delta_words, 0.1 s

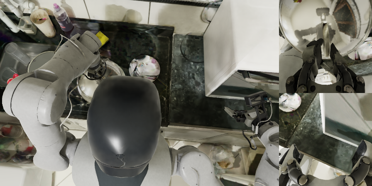R 417 751 199, -24 56 79, 95 -3 31, 121. L -193 866 372, -1 100 -1, 55 2 84, 13. Camera 1008, 1 95 30, 100 -1 0

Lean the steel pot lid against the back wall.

L up 2 away 2 tipaway 0 close 13
